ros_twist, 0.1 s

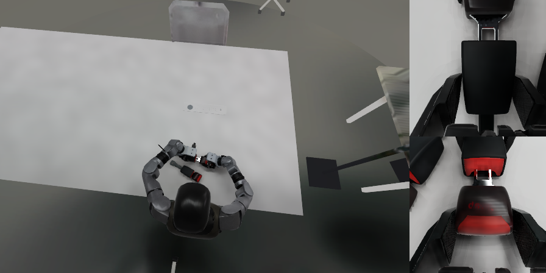R 295 -10 12, 11 81 -57, 99 -15 -1, 51. L 309 78 19, -7 -42 -90, -99 16 1, 49. Camera 25 -26 1066, 38 3 -93, 10 -99 1

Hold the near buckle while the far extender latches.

right_twist: {linear: {x: 0.005, y: 0.022, z: 0.003}, angular: {x: 0.00, y: 0.00, z: 0.00}}
right_gripper: {position: 0.009}
left_twist: {linear: {x: 0.004, y: 0.004, z: 0.000}, angular: {x: 0.00, y: 0.00, z: 0.00}}
left_gripper: {position: 0.006}
